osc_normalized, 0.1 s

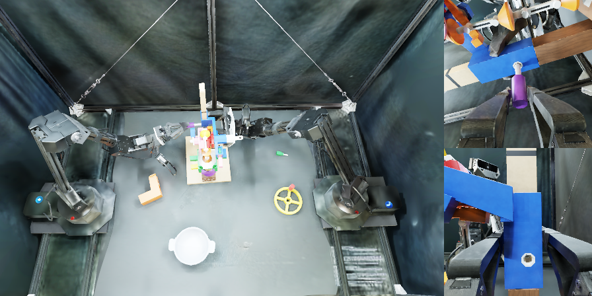R 258 33 180, -7 85 52, 100 7 1, 40. L 258 98 157, 29 -96 7, 33 3 -94, 17. Camera -251 -6 1043, 43 -2 -90, -2 -100 2

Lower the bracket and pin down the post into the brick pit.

[0.000, 0.000, 0.000, 0.000, 0.000, 0.000, -0.09, 0.002, -0.019, -0.003, 0.000, 0.000, 0.000, 0.65]
